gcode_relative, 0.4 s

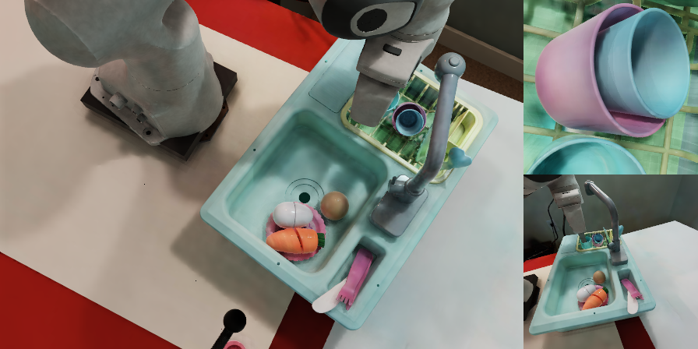R 288 117 136, 7 -22 -97, 4 -97 22, 66. Camera 300 -257 828, -14 25 -96, 87 49 0

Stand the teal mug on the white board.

G91 G1 X0.1 Y0.3 Z-10.8 A0.1 B-0.1 C0.0 S68.5
